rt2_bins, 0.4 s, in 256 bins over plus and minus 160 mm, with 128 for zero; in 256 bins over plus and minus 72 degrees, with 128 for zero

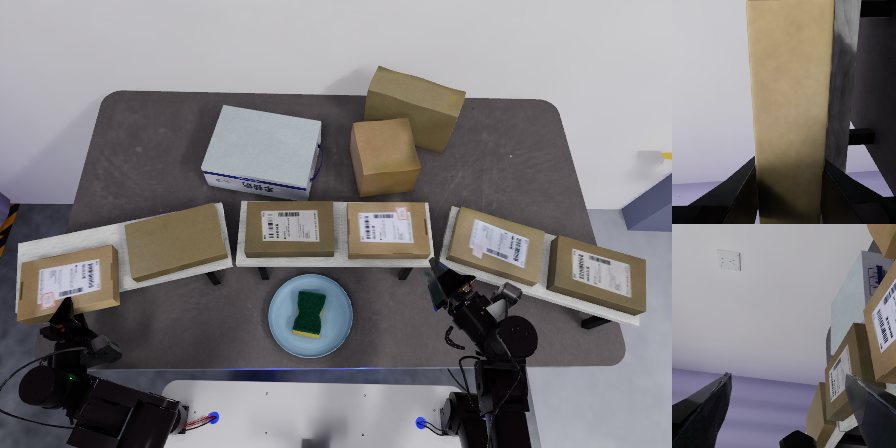R 253 -208 282, 81 59 1, 9 -10 -99, 73. L 210 503 142, 96 25 -8, -8 -2 -100, 31. Camera -13 0 1041, 42 -4 -91, 0 -100 4

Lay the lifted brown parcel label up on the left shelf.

0 128 128 128 128 128 128 52 127 128 127 127 128 128 1
